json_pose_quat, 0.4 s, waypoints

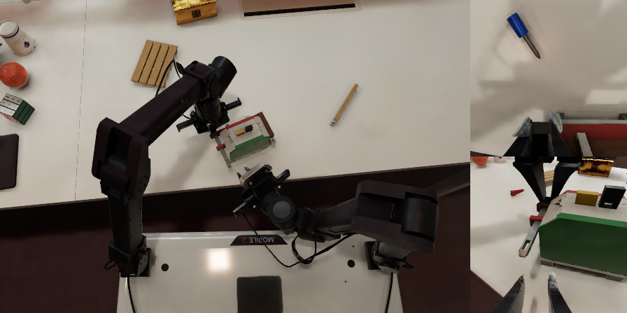R 208 29 58, 76 57 -32, 60 -80 1, 19. L 340 113 59, 1 1 -100, 38 -92 0, 16. Camera -36 55 902, 33 0 -95, -3 -100 -1
{"right": {"position": [0.208, 0.029, 0.058], "rotation": [0.181, -0.770, -0.259, -0.554], "gripper": 0.019}, "left": {"position": [0.340, 0.113, 0.059], "rotation": [0.002, -0.981, -0.196, -0.008], "gripper": 0.016}}

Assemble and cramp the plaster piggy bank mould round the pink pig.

{"right": {"rotation": [0.181, -0.770, -0.258, -0.554], "gripper": 0.020}, "left": {"position": [0.338, 0.112, 0.059], "rotation": [0.001, -0.981, -0.196, -0.002], "gripper": 0.000}}
